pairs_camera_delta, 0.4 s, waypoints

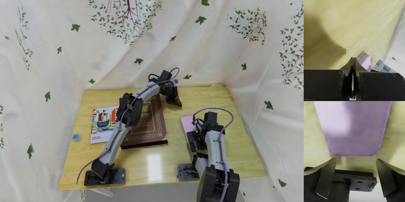R 255 253 878, -1 41 91, 98 -16 9, 80. L 176 21 1036, 77 39 50, 63 -34 -70, 0. Camera 908, -3 -56 -83

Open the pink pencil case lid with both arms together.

R: position x=-1 y=+1 z=+4 rotation rx=+0.1 ry=+0.1 rz=+0.1
